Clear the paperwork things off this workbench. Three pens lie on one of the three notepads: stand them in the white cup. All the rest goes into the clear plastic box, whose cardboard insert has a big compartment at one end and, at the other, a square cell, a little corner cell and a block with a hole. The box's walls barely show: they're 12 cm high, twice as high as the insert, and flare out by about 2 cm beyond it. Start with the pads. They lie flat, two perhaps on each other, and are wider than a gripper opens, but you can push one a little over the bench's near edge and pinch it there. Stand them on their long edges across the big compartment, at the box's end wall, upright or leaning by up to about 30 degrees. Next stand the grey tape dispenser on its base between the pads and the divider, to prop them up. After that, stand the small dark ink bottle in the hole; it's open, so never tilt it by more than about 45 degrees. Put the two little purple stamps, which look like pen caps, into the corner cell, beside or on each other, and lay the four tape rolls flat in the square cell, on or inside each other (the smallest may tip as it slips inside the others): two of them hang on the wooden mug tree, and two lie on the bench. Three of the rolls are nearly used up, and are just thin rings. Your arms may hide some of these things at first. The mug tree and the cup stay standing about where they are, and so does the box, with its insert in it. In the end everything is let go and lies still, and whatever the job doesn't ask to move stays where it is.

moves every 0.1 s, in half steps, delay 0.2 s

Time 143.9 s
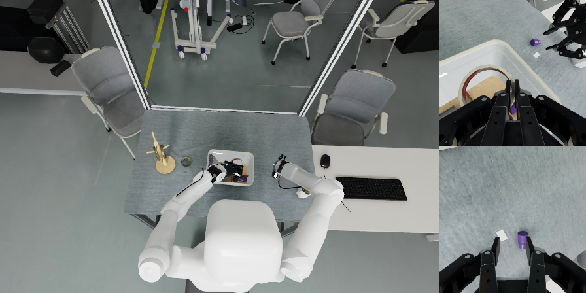C561 R591801383512589543540456580041e607709316 L538786375567562541434524571008e453755309

R520516497504502498500 L510516504e503486514
R522516501506502498500 L502518510
R526518497504504496500 L504520508
R520514497 L510514506
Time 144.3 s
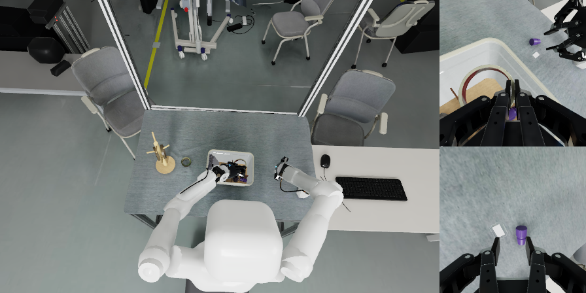C561 R596804383515588546541452578041e607711315 L540789376567562541434524571008e457753310

R516512497502502496500 L508514506
R516512499 L506512504
R516514497502502498500e504518492 L506512504e503486512
R516512497504504498500e506518490 L506514504e503484514
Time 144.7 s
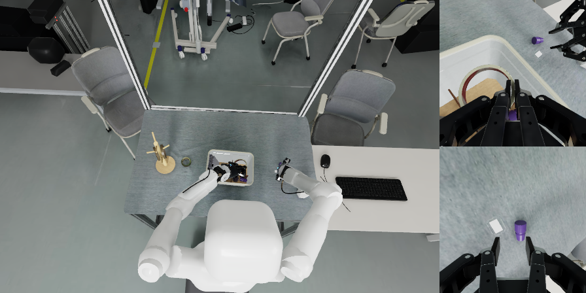C561 R599806383517587547541450577041e608713314 L542792377567562541434525571008e459752311

R512510495 L498508508
R508504498 L496504504
R506500500
R506500500
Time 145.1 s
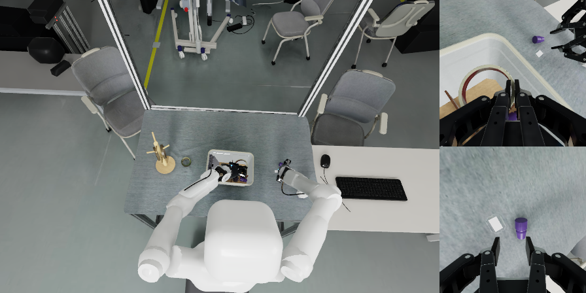C561 R600808382518586548542449575041e608715313 L543793377567562541434524571008e460750312

R504500500
R504500500
R504502500
hold
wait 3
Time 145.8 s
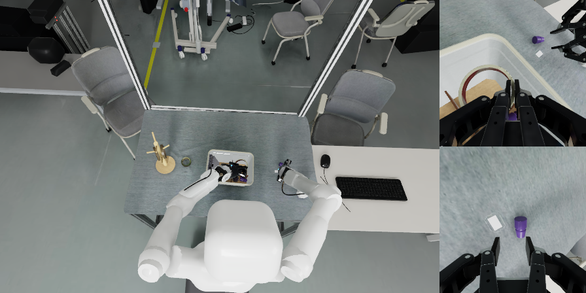C561 R601808382519586548542449575041e607717314 L543794377567562541434524571008e460750312

R501508520
R504518540
R500528544
R500536538
R499538526
R499536518 Le492490510
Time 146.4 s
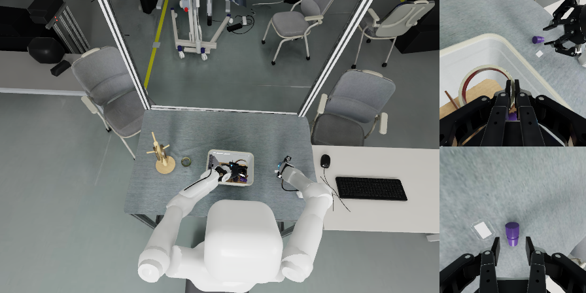C561 R603813391519585549542448575041e598723316 L543794377567562541434524571008e459750313

R499530512 L500522502e502490508
R496524508 L498540508
R496512504498498500490 L506546500
R496506500498498500490 L510538496
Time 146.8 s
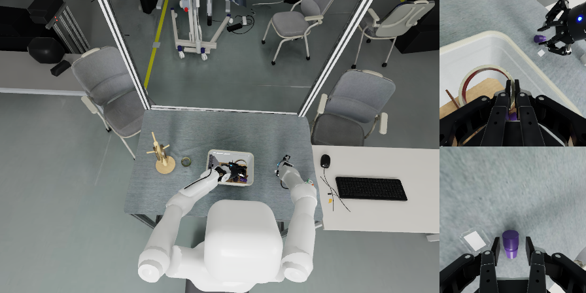C561 R603818394519585548542448575041e591729317 L542798378567562541434524571008e460749313

R498504502500500500493 L508532496
R500508502 L508526496
R496508500500500500478 L508514496500502498514
R496504500500500500478 L506502498500502498510
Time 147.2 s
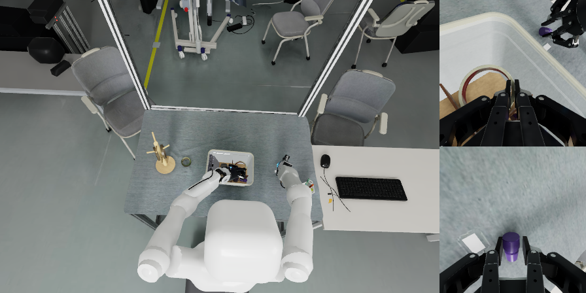C561 R604819395519586548542449575029e587732317 L543805378567562541434524572008e465749312

R498502500498500500485 L504500500500500500507
R498502498498498500485 L504498500
R496502500500498502485 L506496498
R496502498 L504496498
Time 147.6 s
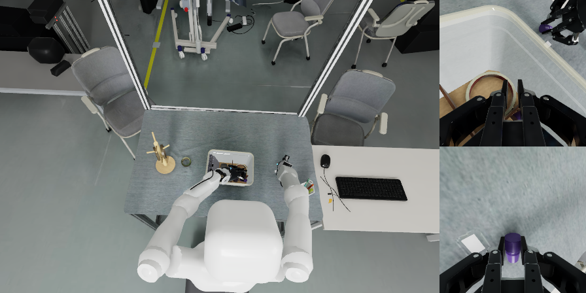C561 R604819395519586548541449575025e586733317 L543806378568562541435524572017e466749312

hold
hold
L492472498
L486442495
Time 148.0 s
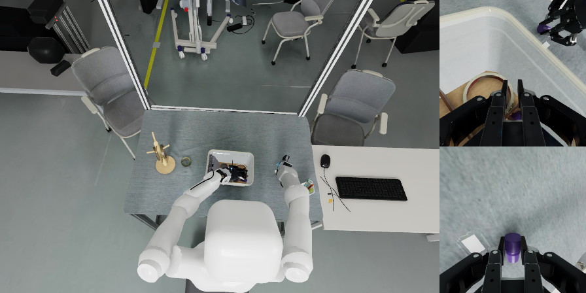C561 R603819395518586548541449575025e586733317 L544804378568562540435524572017e463749313

L486448495
R496486496 L480452493
R494472494 L475444489
R498462500 L472442493e446488512
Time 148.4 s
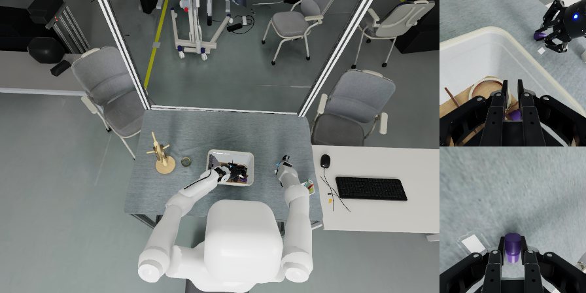C561 R602819394518586547541450576025e588731317 L541794376568562540435524572017e457749314

R506468510 L482468497e468488511
R504476508 L482472499
R502478504 L482470495
R502474506 L480468499
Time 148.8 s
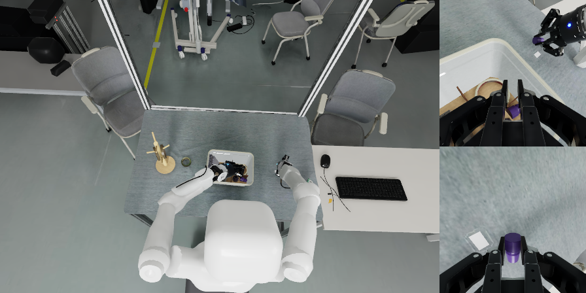C561 R601815392517587547541450577025e595725318 L537786375568562540435524572017e449748315

R504476508 L484474499
R504480508 L488480499
R504482508 L490482498
R502484508 L490484498
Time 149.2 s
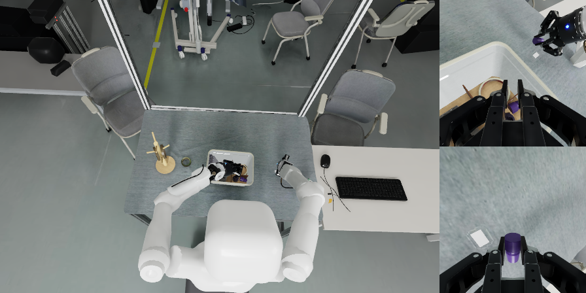C561 R601812392517587547541450577025e597722318 L534781374568562540435524572017e445747316

R502484508 L490486498
R504484508 L492486498
R504484508 L492486500
R504486508 L494490500
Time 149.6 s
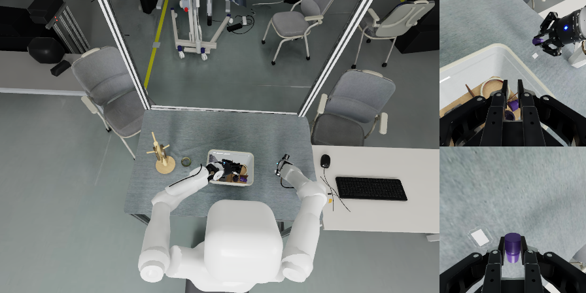C561 R601811392517587547541450577025e598721317 L532778374568562540435524572017e443747316

R504488508 L496496500
R504490508
R504492508
R504492508
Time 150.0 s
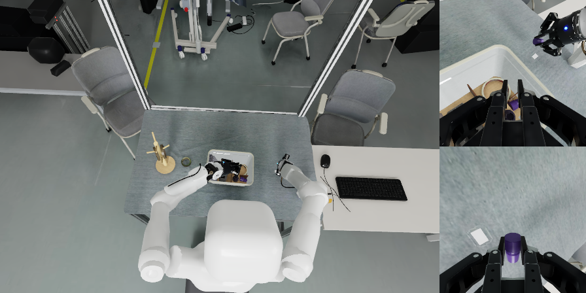C561 R601810392517587547541450576025e599720317 L532777374568561541435524572017e442746316

R504492508
R504492508
R504496504
hold
hold
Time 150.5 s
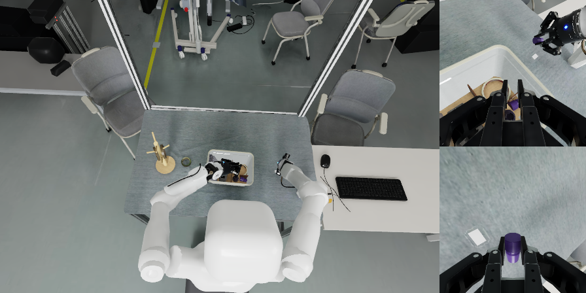C561 R601809393518586548541449576025e599720318 L532777374568561541435524572017e442746316

hold
hold
R478480495492502502490 L484494507498498502513
R458460490482504507490 L467490513498496504513
R444444494482502509490 L457484522500494504509
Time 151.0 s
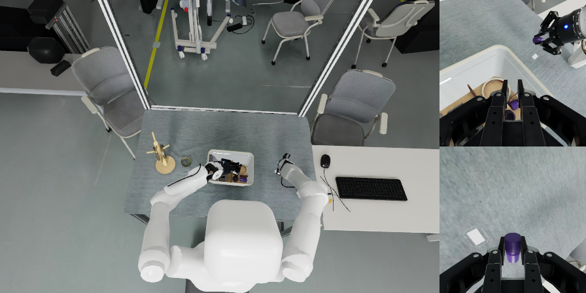C561 R600809391519587545542451577025e599718318 L531777374567562540435525571021e441746316

R466462500490500504490 L475488513
R464466496488500507490 L475490513500496504500
R453460484482502507490 L467492515498496504500
R441448489482500507490 L457488522498494504500
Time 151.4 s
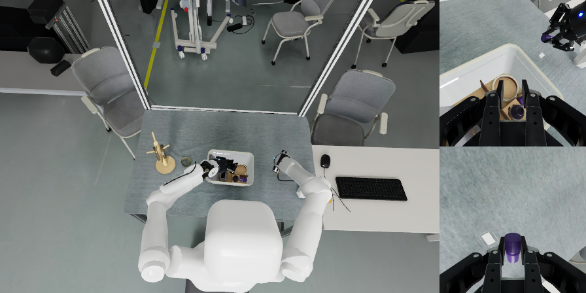C561 R592801389515593534545463581025e599712320 L525775377564564542432523569029e437744317

R462468494490498504490 L473492513
R460470492490498504490 L471492515500496504500
R449466482482498505490 L457496518500496506500
R448464490486498507490 L457494520500496506500
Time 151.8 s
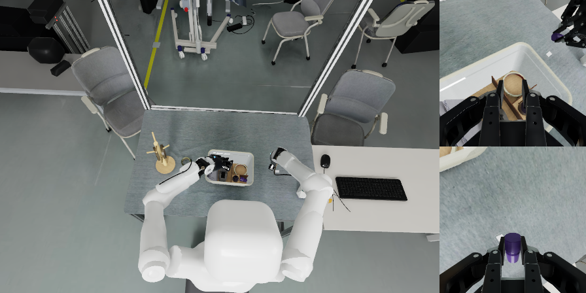C561 R584794386512596524547473584025e598707322 L518774379561567543429523567029e434743317

R447468488486496505490e486492509 L453498522498494506500
R445470480482496505490 L443500527498492506500
R433472479482496507490 L433508531498492508500
R437474479482494505490 L433512529498492508500
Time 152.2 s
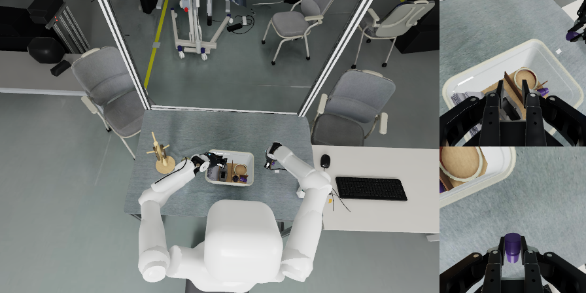C561 R573786383509599512546485587025e595705324 L508774384556570544425520563029e430741317

R435478479482492505490 L435514527498492508500e482500493
R435482479484494505490 L435518527498492508500e484502493
R433488477482492505490 L437528523498490508500
R435492477482492505490 L435530523498490508500
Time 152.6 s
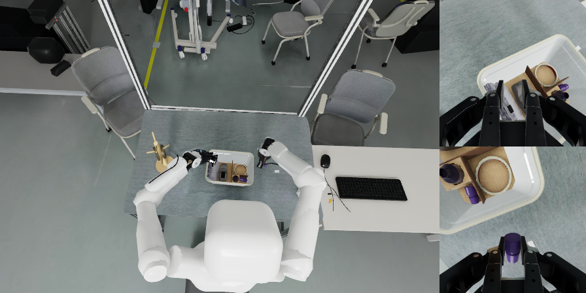C561 R559782377505600498543500590025e588704327 L493777390549574547420516558029e425740316

R435500475484492505490 L437532523498492508500
R435506473482490505490 L439534521498492508500
R437518469482488503490 L441538519498492508500
R438528467484490503490 L441540517500492508500
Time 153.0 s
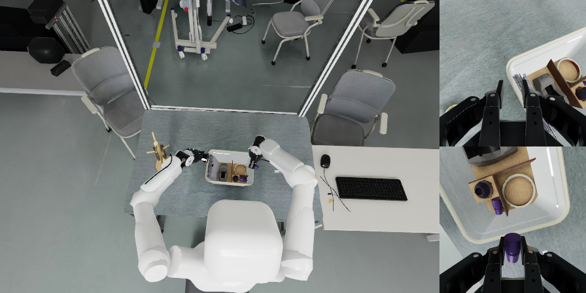C561 R549781373503599487538511592025e580705328 L482783394543576548417513554029e422740315

R453544468486492503490 L443544515500492508500
R467554471490492502490 L444546512500492508500
R483566477494496502490 L446548510500490508500
R495570482 L446550508500490508500
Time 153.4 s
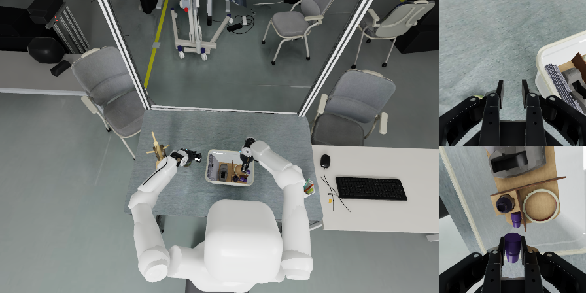C561 R539788368502598479532519593025e572711329 L471791397536578551413508549029e421740314

R501564484 L452550504500492508500
R499550486 L462542502502494506500
R499540488 L472534501502496506500
R500524492 L484522499
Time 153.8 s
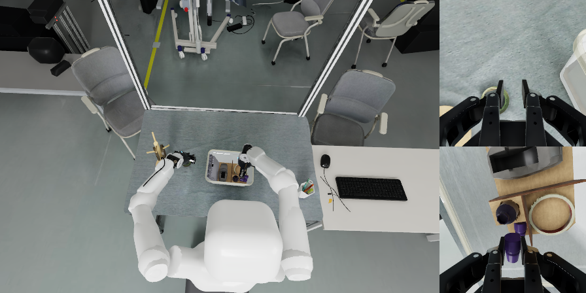C561 R539799366502598478532520593025e568717328 L462799399529579554410503543029e421742312

R500516494 L488518499500498502500
R500512496 L490518500
R498514494 L488520499500498502500
R498512496e494516494 L492516500
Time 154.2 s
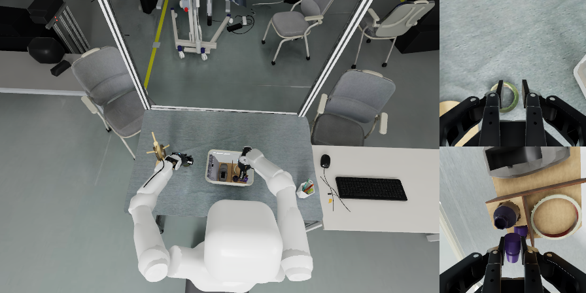C561 R539803365502598478532520593025e567720327 L457804399526579555409501541029e421743312

R498510496 L494516500500498502500
R496510494 L496514500
R498510494 L496514498500498502500
R498508496 L494514498e506512494
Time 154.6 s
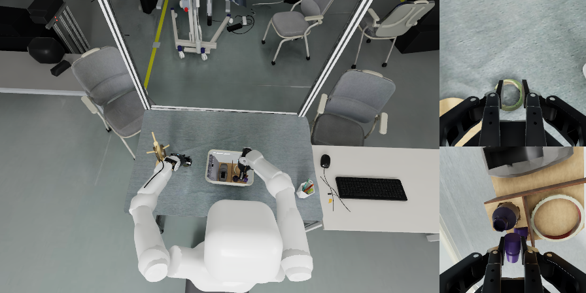C561 R540804365502597478532520593025e566722326 L455806399524579556408500539029e421744311

R498506496498498500514 L498510498
R498504496498498500508 L504506498
R498504496500500500506 L504502498
R500504496 L504502500
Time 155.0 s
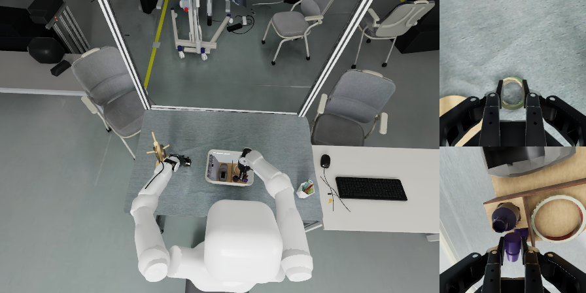C561 R539805365502597478531521593033e566722326 L454807399523579556408499539029e422745311

L504502500
hold
hold
hold
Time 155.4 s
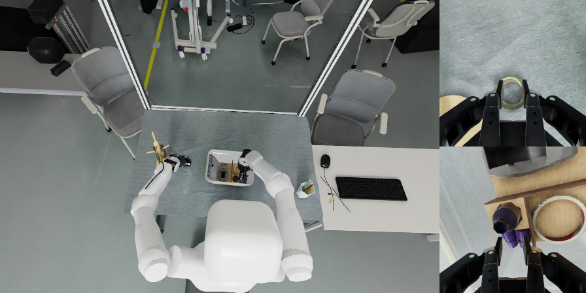C561 R539805364502597478531521593033e566722326 L454808399523580556408499539029e422745311

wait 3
R498470504 L515514485
R496440508 L531526473
R497446514 L527526473
R501446514 L516534491
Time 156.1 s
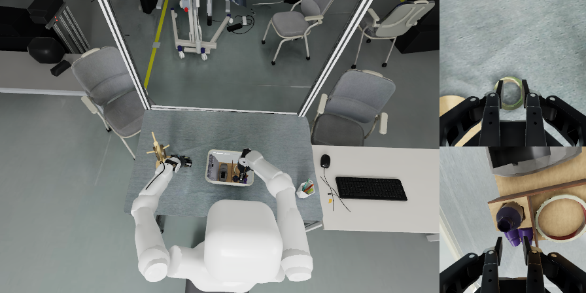C561 R539800364503597477531521593033e569719327 L458810396523579556408499539029e424746310

R500436510 L508546504
R501446514 L508536502
R518452507506502498500 L506522504
R534444498510504496500 L502518506
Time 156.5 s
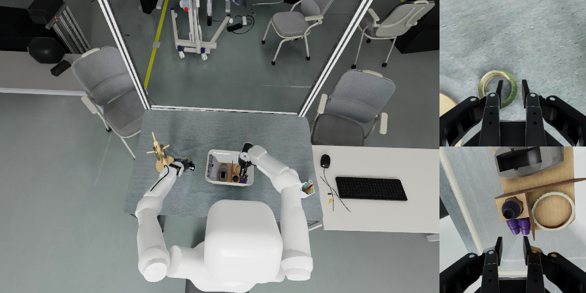C561 R540790366503597478532520593033e575712328 L459818396523580556408500539029e428749310

R532450503510502498500 L504514504
R538456500510502498540 L502504502502500500471
R548454494512504495540 L500498502502500500471
R548456498512504495540 L498500500500500502483
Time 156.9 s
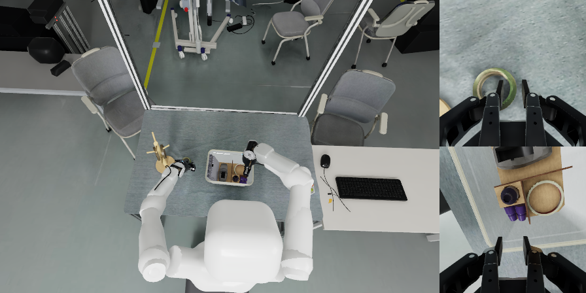C561 R545783365505598483533515593045e583706327 L460820397523579556408499539018e430749311

R550456496512504493524 L496502500500500502489
R556454492514504493512 L498500500500498500489
R552458494512504493500 L498500500500498500489
R552458494512504493500
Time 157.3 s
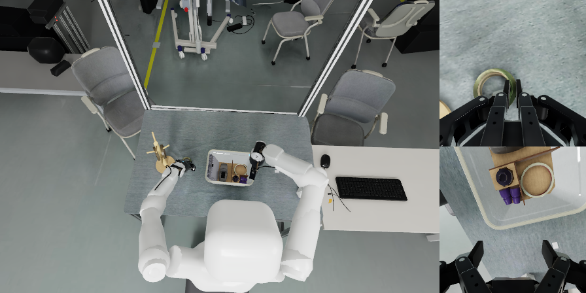C561 R556774363508599491537505593088e595700324 L460820397523579557408499539012e430749311

R554456494514504493500
R552458496514504495500e543456472
R552458494512504495500e541456470 L500488500
R552456494512504493500 L500476500
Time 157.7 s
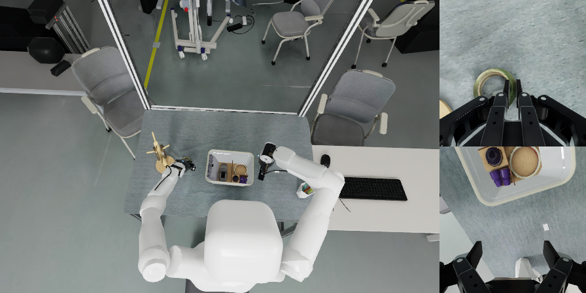C561 R566767361512599499539496592088e604693319 L460820397523579557408499539012e430749311

R548460494512506493500 L498472502
R528474497508504498500 L496484500
R542464494512504495500 L496462500
R564450489516504493500 L498434500
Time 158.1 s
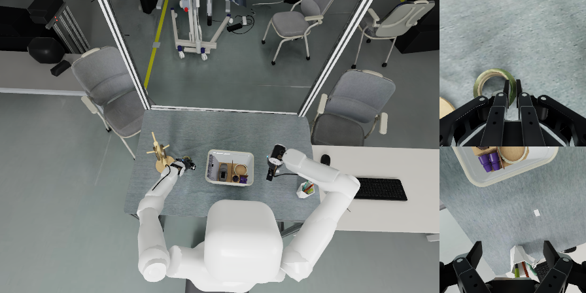C561 R574760360515599505542488590088e612687313 L460815397523579557408499539012e426748310

R546462494510504496500 L496448504
R516484499 L496480506
R500496500
hold
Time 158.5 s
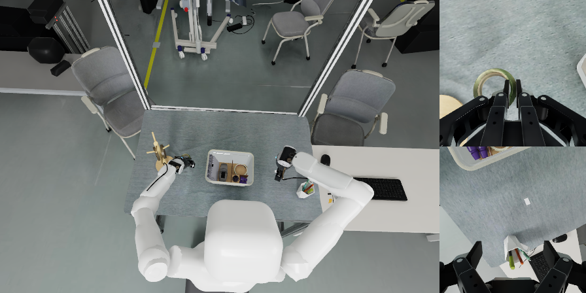C561 R582755358519598512543481588088e617684307 L460807397523579557408499539012e422746310

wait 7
L528460499498508496490
L554422500496514494490
L570402503498516492490
L572410497498514492490
L576426493500514494490
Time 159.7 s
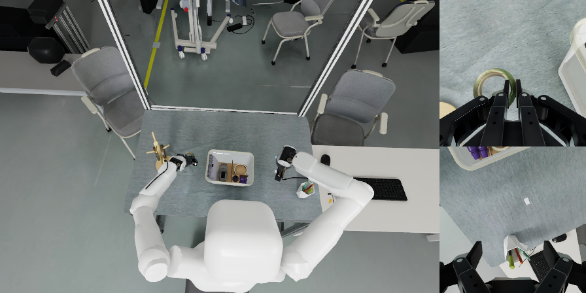C561 R582754358519598512543481588088e617684307 L469796396530580552411504545012e422743312

L580438488500514494490
L575454487500512494490
L567464487502510496490
L565474483502510496490
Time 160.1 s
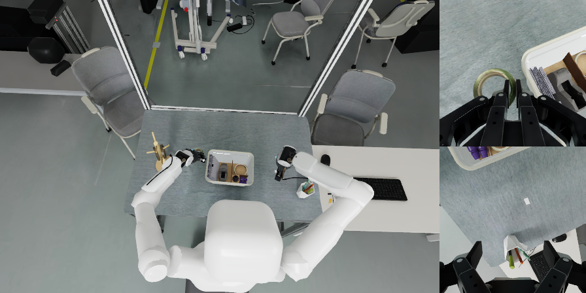C561 R582754358519598512543481588088e617684307 L483784394537579548416508553012e425740315

L567480481502510496490
L569486479502510498490e536514504
L569490479502510498490e538514502
L571498475500510494490
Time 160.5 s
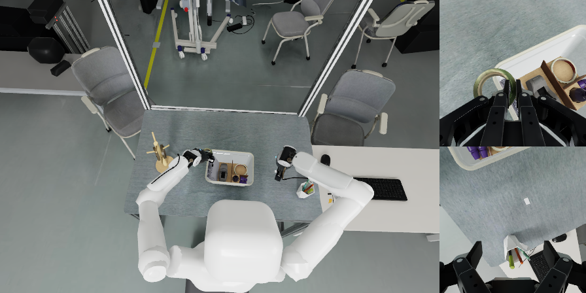C561 R582754358519598512543481588088e617684307 L496779391542578547419508558012e430741317

L569504475500510496490
L569508475502510498490
L569510475502508498490
L567514475502508496490
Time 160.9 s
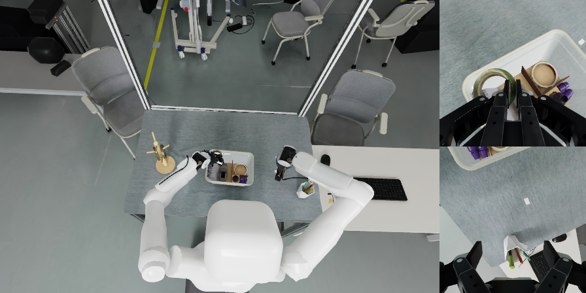C561 R582754358519598512543481588088e617684307 L511779386547576545424509564012e438743318

L567518475502510496490
L563522473502510498490
L565522473504510496490
L565524473504510496490
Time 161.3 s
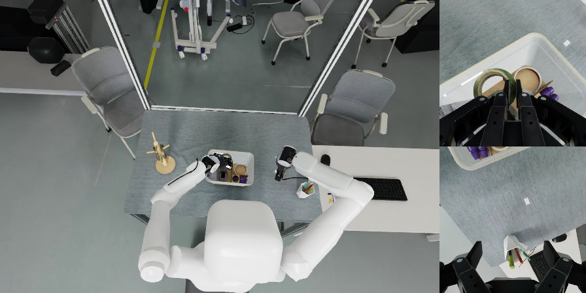C561 R582754358519598512543481588088e617684307 L522781382551574544428510569012e445745317

L563526471504510496490
L561532477504508496490
L555540482504508496490
L546550494
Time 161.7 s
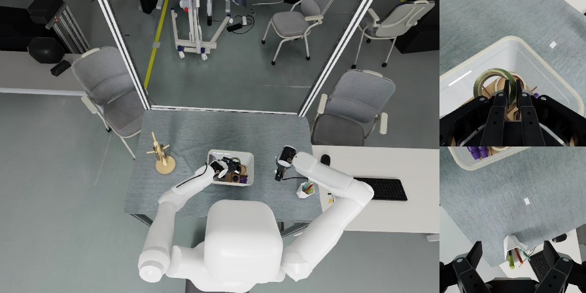C561 R582754358519598512543481588088e617684307 L536787378557570543433509574012e454747316

L536554504
L522536503
L512528499
L504532502
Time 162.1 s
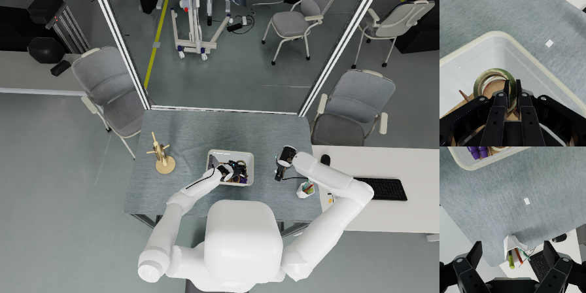C561 R582754358519598512543481588088e617684307 L542796378558569543434509575012e461748314

L504536500
L504532496
L504526496
L504520496e508492504
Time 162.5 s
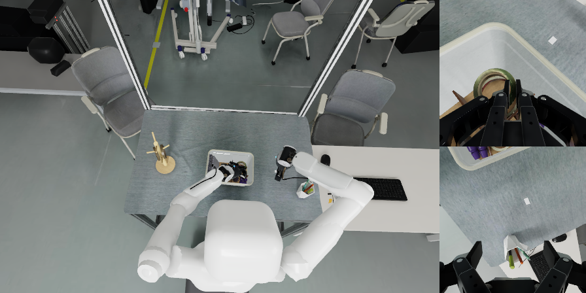C561 R582754358519598512543481588088e617684307 L542801379558569543434509575012e465747314

L504518496e508492504
L500508502
L502508500
L504510500
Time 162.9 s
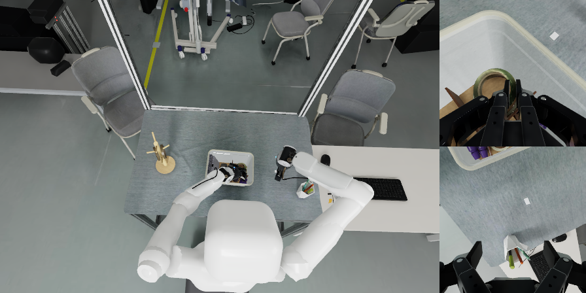C561 R582754358519598512543481588088e617684307 L542805379558569543434509575012e467747314

L502514500
L502508498500500500514
L502502498500500500510
L502500498500500500508
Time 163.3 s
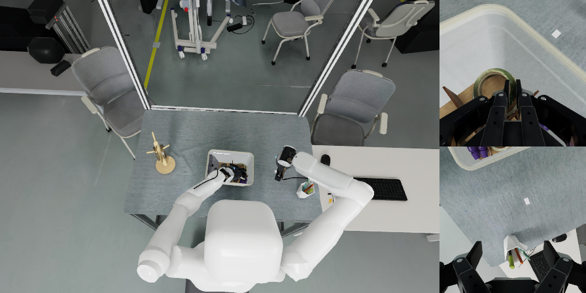C561 R582754358519598512543481588088e617684307 L542807379558569543434509575013e468747314

hold
hold
hold
hold
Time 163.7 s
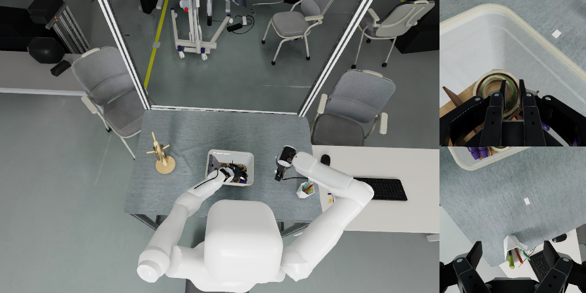C561 R582754358519598512543481588088e617684307 L542806379558569543434509575021e467747314

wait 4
L496474496
L492446492
L478438497
L472442499
L458450506493496488500
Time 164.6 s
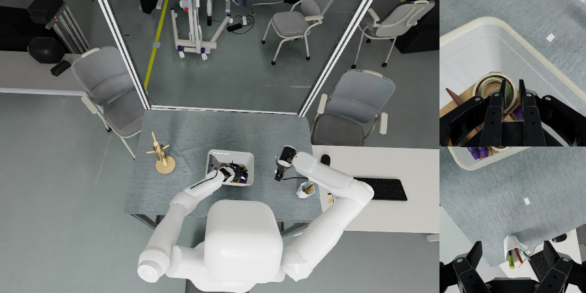C561 R582754358519598512543481588088e617684307 L542798377558570542434510575021e461747315

L448454512487494477500
L433468515483492475500
L433472513483490475500
L428476511483488475500
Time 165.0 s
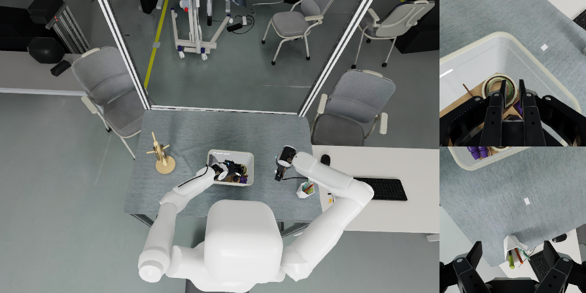C561 R582754358519598512543481588088e617684307 L533788378566565538435525572021e449748315

L428476509483488477500
L426478507483488479500
L428478505483488479500
L428482503483486479500
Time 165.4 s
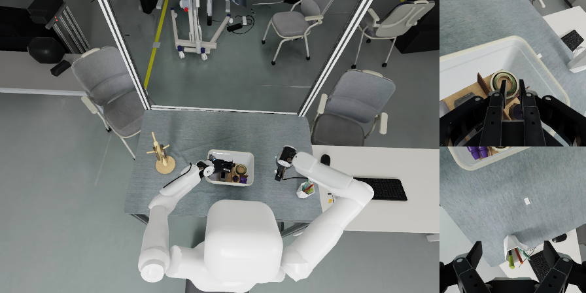C561 R582754358519598512543481588088e617684307 L520783379574557536436545562021e437750312

L428482501483486481500
L426484497483484483500
L426484497485484483500
L426486495485484483500
